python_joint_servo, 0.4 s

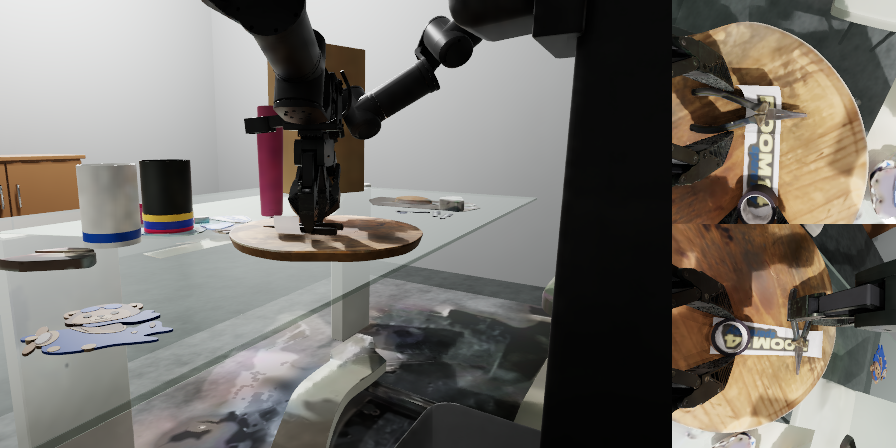R joints -33 -18 53 -50 15 -19 65, 345 -21 34, -27 59 -76, 91 42 0, 49. L joints -23 35 -69 -100 118 5 76, 259 83 34, 1 0 -100, 37 -93 0, 54. Camera -242 757 193, 55 -82 -18, -83 -56 0
right.servo_j([-0.567, -0.312, 0.922, -0.873, 0.253, -0.326, 1.139])
right.gripper.move(0.049)
left.servo_j([-0.401, 0.609, -1.204, -1.752, 2.065, 0.094, 1.322])
left.gripper.move(0.054)

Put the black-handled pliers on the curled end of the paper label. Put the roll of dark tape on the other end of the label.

right.servo_j([-0.572, -0.315, 0.931, -0.872, 0.253, -0.318, 1.140])
right.gripper.move(0.033)
left.servo_j([-0.418, 0.676, -1.244, -1.790, 2.092, 0.070, 1.288])
left.gripper.move(0.035)
